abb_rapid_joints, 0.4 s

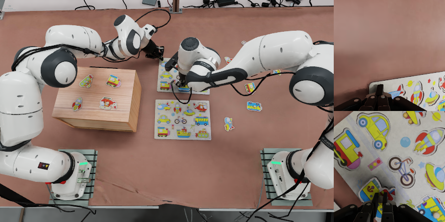R joints 28 40 21 -102 -21 138 11, 439 -39 35, 1 1 -100, 76 -65 0, 12. L joints -11 53 -23 -90 -20 151 -6, 615 88 20, -1 -51 -86, -1 -86 51, 0. Camera -52 39 1041, 31 2 -95, 0 -100 -2
T_ROB_R: MoveAbsJ [28.0,39.8,21.4,-101.9,-21.2,138.1,11.0], vmax, fine, tool0;
T_ROB_R: g_MoveTo 12.0;
T_ROB_L: MoveAbsJ [-10.7,52.5,-22.7,-90.1,-20.3,151.1,-6.4], vmax, fine, tool0;
T_ROB_L: g_MoveTo 0.4;

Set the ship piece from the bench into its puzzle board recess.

T_ROB_R: MoveAbsJ [28.0,40.7,21.2,-102.0,-21.3,138.8,11.1], vmax, fine, tool0;
T_ROB_R: g_MoveTo 0.0;
T_ROB_L: MoveAbsJ [-11.4,54.2,-22.2,-89.2,-19.8,151.6,-6.4], vmax, fine, tool0;
T_ROB_L: g_MoveTo 0.0;
